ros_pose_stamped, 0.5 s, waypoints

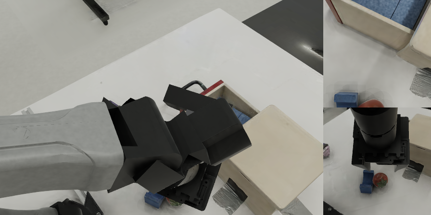R 203 -27 88, 43 21 -88, 49 -87 3, 57. Camera 65 -168 585, 35 47 -81, 81 -59 0
pose: {position: {x: 0.2034, y: -0.0269, z: 0.0875}, orientation: {x: -0.937, y: -0.248, z: -0.240, w: 0.049}}
gripper: {position: 0.0571}

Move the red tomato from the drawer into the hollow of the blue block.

pose: {position: {x: 0.1547, y: -0.0350, z: 0.0968}, orientation: {x: -0.953, y: -0.254, z: -0.161, w: 0.048}}
gripper: {position: 0.0572}
